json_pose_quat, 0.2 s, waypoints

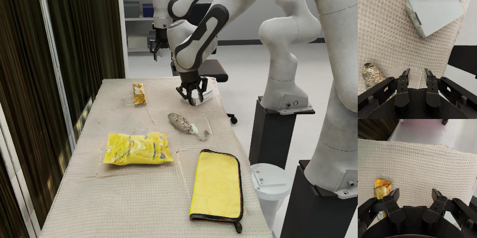R 505 -488 151, 0 0 -100, -99 -12 0, 72. L 378 -168 79, -25 -10 -96, -93 -26 27, 32. Camera 507 967 641, -4 -87 -50, -100 5 0
{"right": {"position": [0.505, -0.488, 0.151], "rotation": [0.001, 0.750, -0.662, 0.001], "gripper": 0.072}, "left": {"position": [0.378, -0.168, 0.079], "rotation": [0.117, 0.792, -0.595, -0.071], "gripper": 0.032}}

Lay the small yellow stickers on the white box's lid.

{"right": {"rotation": [0.002, 0.750, -0.661, 0.000]}, "left": {"position": [0.382, -0.086, 0.081], "rotation": [0.027, 0.765, -0.643, -0.015], "gripper": 0.031}}
